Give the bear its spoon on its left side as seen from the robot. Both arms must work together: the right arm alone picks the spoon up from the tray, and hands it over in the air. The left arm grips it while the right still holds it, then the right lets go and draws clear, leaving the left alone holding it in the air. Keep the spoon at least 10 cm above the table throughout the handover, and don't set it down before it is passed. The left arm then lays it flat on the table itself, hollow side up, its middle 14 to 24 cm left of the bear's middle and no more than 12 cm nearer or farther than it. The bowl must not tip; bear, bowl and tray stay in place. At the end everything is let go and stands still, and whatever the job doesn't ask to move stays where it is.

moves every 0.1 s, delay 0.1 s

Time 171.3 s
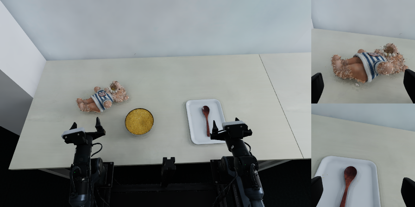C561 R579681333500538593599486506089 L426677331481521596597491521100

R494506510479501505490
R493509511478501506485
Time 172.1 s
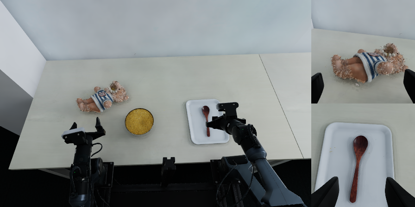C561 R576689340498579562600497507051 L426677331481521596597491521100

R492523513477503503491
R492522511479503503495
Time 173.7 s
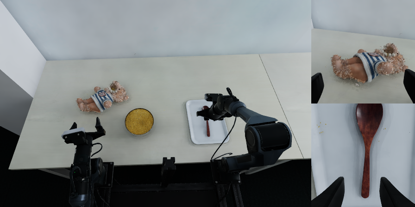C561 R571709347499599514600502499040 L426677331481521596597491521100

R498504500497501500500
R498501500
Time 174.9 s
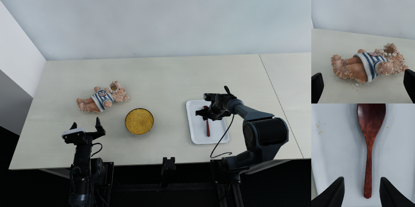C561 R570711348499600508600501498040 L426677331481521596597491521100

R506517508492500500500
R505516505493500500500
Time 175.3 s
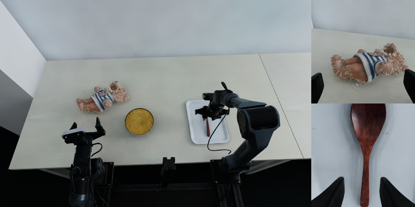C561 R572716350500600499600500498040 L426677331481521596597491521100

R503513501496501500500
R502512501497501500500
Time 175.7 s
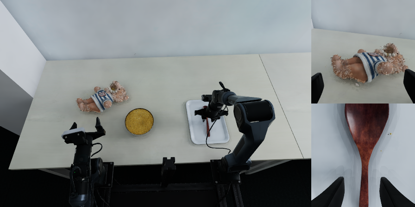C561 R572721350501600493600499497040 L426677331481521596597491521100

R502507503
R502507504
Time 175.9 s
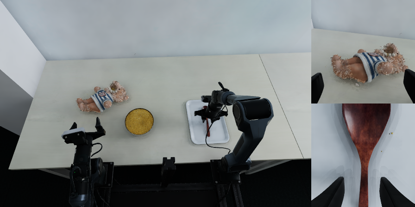C561 R572722349501600491600499497040 L426677331481521596597491521100

R502508503500500501500
R501508504
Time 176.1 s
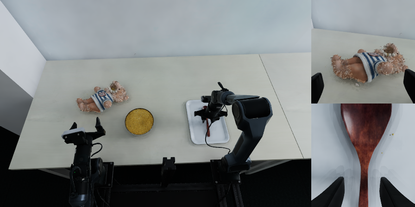C561 R572723349501600491600499497040 L426677331481521596597491521100

R501507503
R501504504502501500460
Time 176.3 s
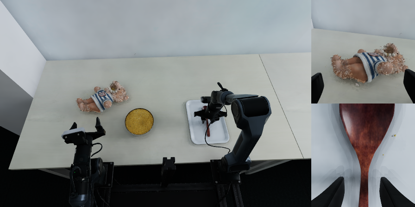C561 R572725349501599490600499498040 L426677331481521596597491521100

R502502504502501500460
R502501503502501500475
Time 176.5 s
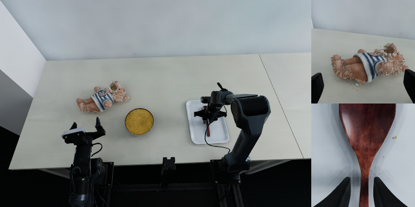C561 R572725350501599490600499498017 L426677331481521596597491521100

R502501503502500500492
R502501503502501500492
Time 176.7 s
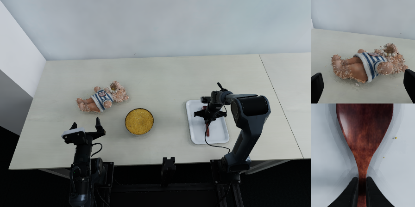C561 R572725350501599490600499498009 L426677331481521596597491521100

R502500503502501500492
R501500502
R501501502
R501501502
R501500502
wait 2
R500493503 L505497502498503501500
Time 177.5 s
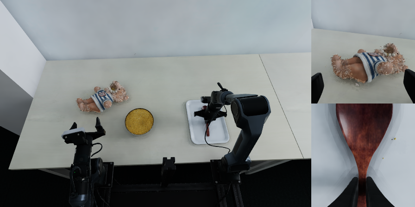C561 R572725350501600490600499497008 L426677331481521596597491521100

R499485505 L510494504496507502500
R495474508502502501492 L518489507492512504492
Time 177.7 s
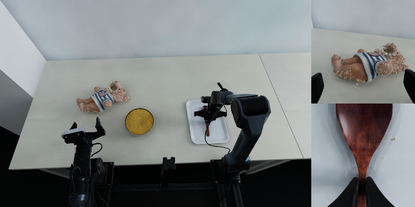C561 R572725350500600491600499497008 L427677331482522596598492520100

R492465510503504501492 L523485509491515505492
R486461508502507501492 L527484511490517507490
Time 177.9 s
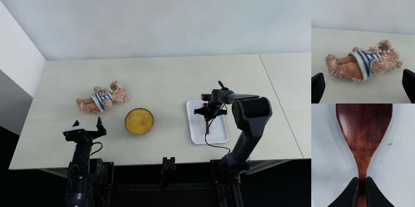C561 R572721353500600494600500495008 L430676332488526596599494514095

R480461507501508501492 L529484512489518507494
R474463507501510501492 L532485512489519508491
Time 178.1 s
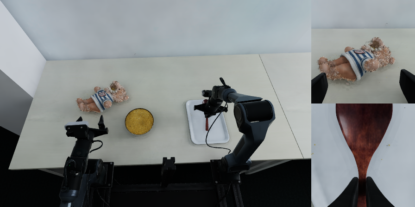C561 R570716355499600497600501491008 L434673334496531595600499504088

R470465506501512501492 L534486512490520508494
R467468505501514502492 L536488512490519508490
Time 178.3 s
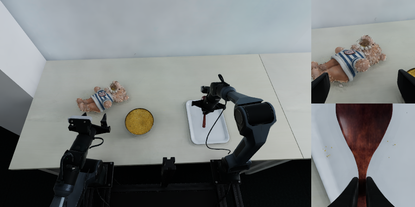C561 R566710358498600499599502485008 L439671336505537593600503493083

R465470505502515503492 L537490512490519509493
R464473504502515503492 L539491512491519509490
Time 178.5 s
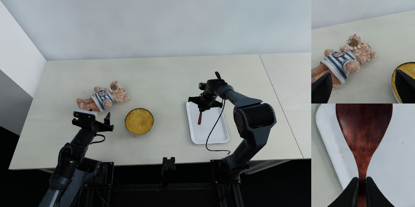C561 R561706359497600501597503477008 L445669338514543589598506482077

R462475503501515504492 L539492511492518510493
R460476501500516505492 L540494510492518510489
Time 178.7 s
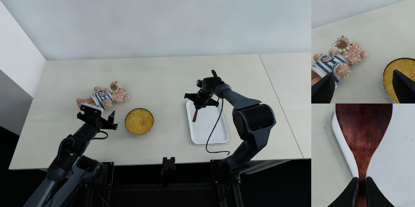C561 R555702361496600504595505469008 L451668340522549585595510470071

R459477499500516505492 L540496509493517510492
R458479497500516506492 L541498507493517510489
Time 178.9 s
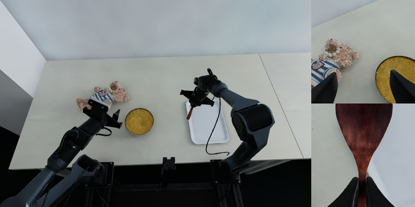C561 R549699362494600506591508460008 L458667341527554580591513460064

R458480495499516506492 L542500505494517510492
R458481493499516506492 L541502503495517511488
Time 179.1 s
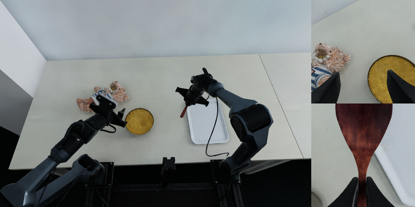C561 R542697363491599508587512452008 L464667342532559574586515451057

R457482492498516507492 L541504502495516510492
R460485490497514506492 L538505501496514510490
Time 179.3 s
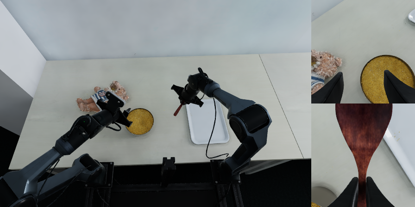C561 R535694363488599510582515444008 L471667343535563569580518443049

R463488489496513506492 L534505500496513509493
R469491488496511505492 L529505499497511508495
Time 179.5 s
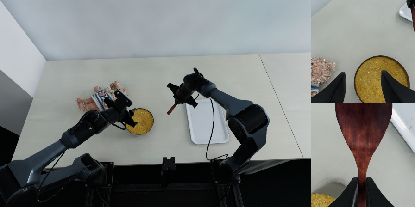C561 R529691362485598511576519437008 L477669343537567564574520436043

R472493488496510504492 L526506498498510507500
R476493489496508503492 L522505498498508505500
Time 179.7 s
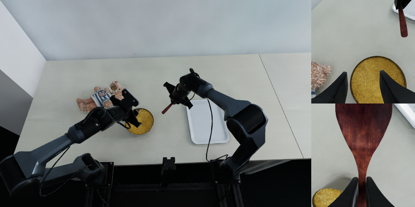C561 R524690361483598511571520432008 L482670343537570560569522431040

R479494489496507503492 L520505498498507504500
R483495490496505502492 L517505499498506504500
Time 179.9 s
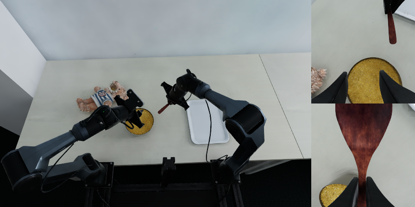C561 R520689360481598511567521428008 L485671343538572558566523428040

R484496489496504502492 L516505498498505504500
R485496490497504502492 L515505497498504504500
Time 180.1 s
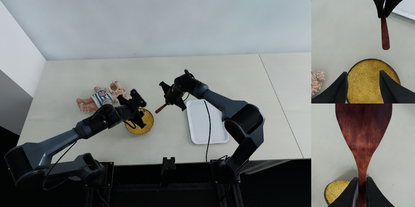C561 R517689359480597511564522426008 L487672343538574556563524426040

R486496489497504502492 L513505497498504503500
R489496491497502501492 L510504499499503502500
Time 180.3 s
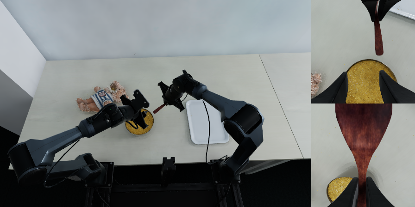C561 R515688358479597511562522424008 L490673342538575554561524424040

R490496493497502501492 L508503500499502502500
R490496493 L509503499499502502500
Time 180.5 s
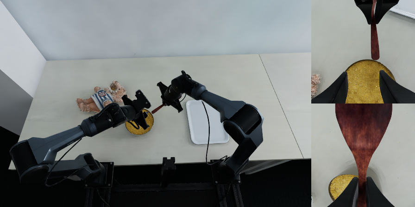C561 R514688358478597511559522423008 L490674342538576553560524423040

R490497491497502501492 L510503499499503502500
R492498491 L508503499
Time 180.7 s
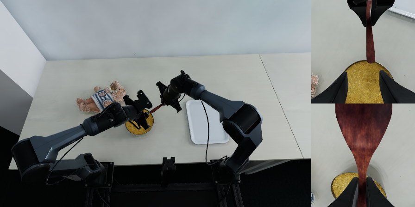C561 R512688358477597511558522422008 L492675342537577552559524423040

R493498492 L507503500
R493497492498501500492 L507503500500502502500
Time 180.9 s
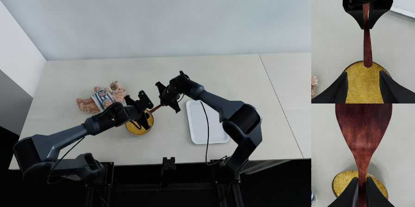C561 R511688357477597511557522421008 L492675342537577551558524422040

R494497493 L506501500
R496498493 L505499501
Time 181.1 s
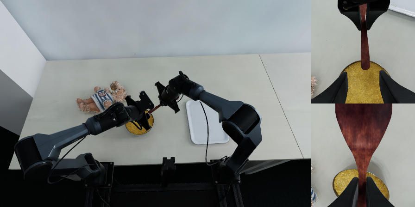C561 R511687357477597510556522420008 L493676342537578551557524421040

R498498495 L503499501
R498498495 L502499501
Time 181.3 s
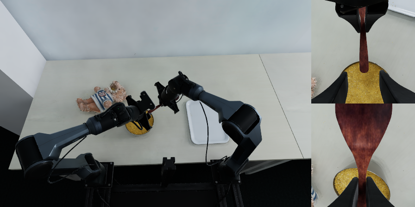C561 R510687356477597510555522420008 L493676342537578551556525421040

R498498495 L502499501
R498498495 L502499501
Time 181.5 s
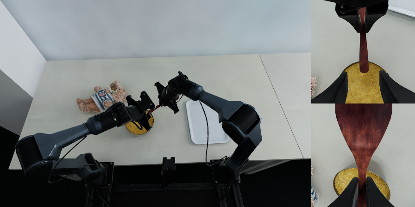C561 R510687356476597510555522420008 L494676342537578551556525421040

R500499495 L502499500
R501500496
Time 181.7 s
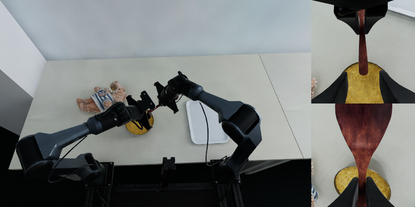C561 R509687356476597511556522420008 L494676342537578551556525421040

R501500497
hold
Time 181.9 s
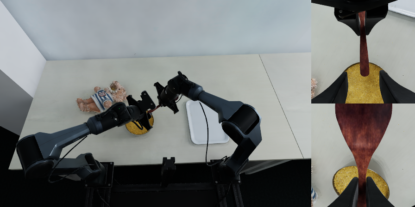C561 R510687356477597510556521420008 L494676342537578551556525421040

hold
hold
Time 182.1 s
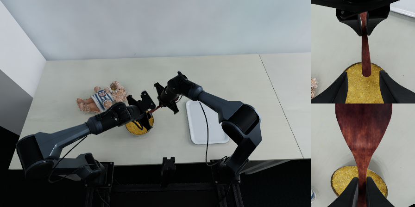C561 R510687355477597509556520420008 L494676342537578551556525421040

hold
L503506502
L506511504
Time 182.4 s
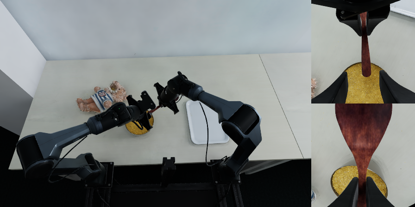C561 R510687355477597509556521420008 L494676342537578551556525421040

L508513505500500499500
L509513505
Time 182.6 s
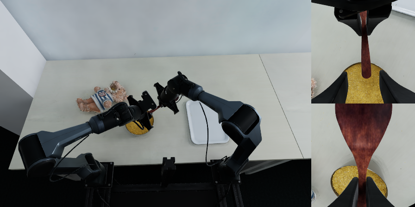C561 R510687355477597509556521420008 L495678343536578551556525421040

L507513505
L506514505
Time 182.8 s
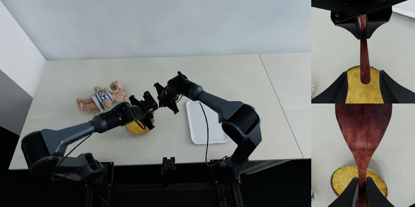C561 R510687355477597509556521420008 L496679344537578551556525421040

L505514506
L504513506
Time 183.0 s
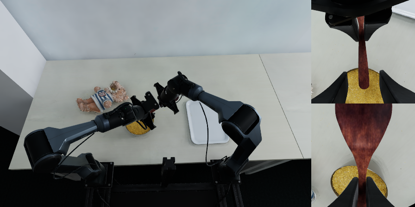C561 R510687355477597509556521420008 L498681344537578551556525421040

L502510504
L501508504
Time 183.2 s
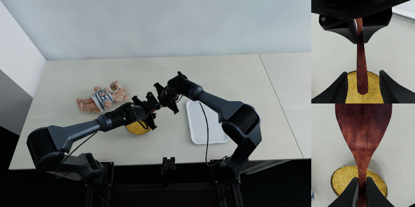C561 R510687355477597509556521420008 L499683345537578551556525421040

L501508504
L501509504
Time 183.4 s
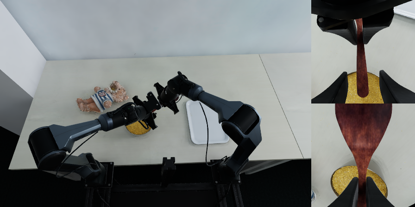C561 R510687355477597509556521420008 L499683346537578551556525421040

L502509504
L501508504
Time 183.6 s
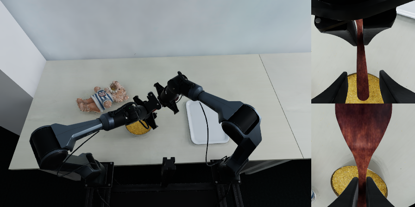C561 R510687355477597509556521420008 L500684346537578551556525421040

L500506502500499499460
L499505501500499499460
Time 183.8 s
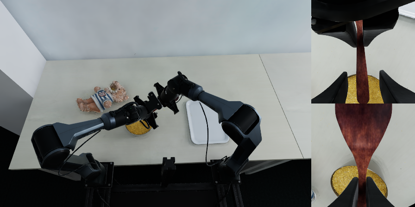C561 R510687355477597509556521420008 L500685347537578551556525421033

L498504500500499499475
L498504500499500499494
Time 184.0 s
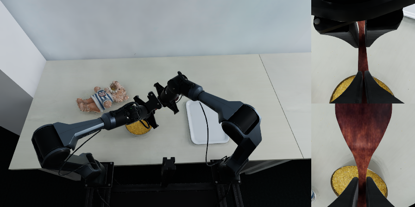C561 R510687355477597509556521420008 L500685348537578551557525421003

L498504500
L498504499
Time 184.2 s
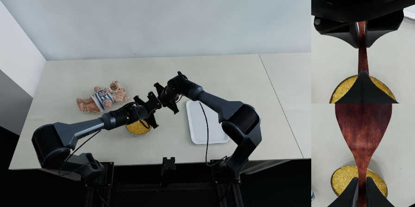C561 R510687355477597509556520420008 L500685348537577551557525421000

L498503499
L498503499
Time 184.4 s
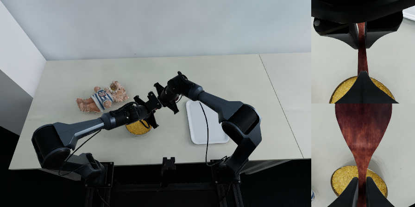C561 R510687355477597509556520420008 L500685348538577551556524421000

L498503499
L498503499
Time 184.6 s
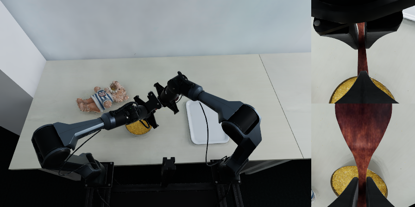C561 R510687355477597509556520420008 L500686348538577551556524421000

L498502499
L498502499
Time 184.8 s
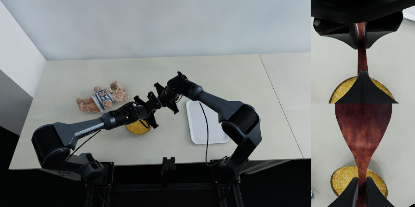C561 R510687355477597509556520420008 L500686348539577551556524421000

L498502499
L498502499
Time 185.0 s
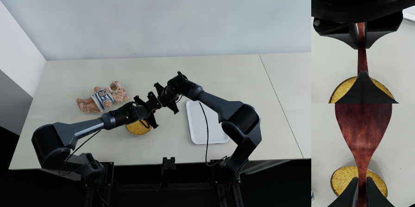C561 R510687355477597509556520420008 L500686348539577551556524421000

L498502499
L498502499
L498502499
L498502499
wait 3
L499501500500500501534
L499501500500500501534
L500501500500500501524
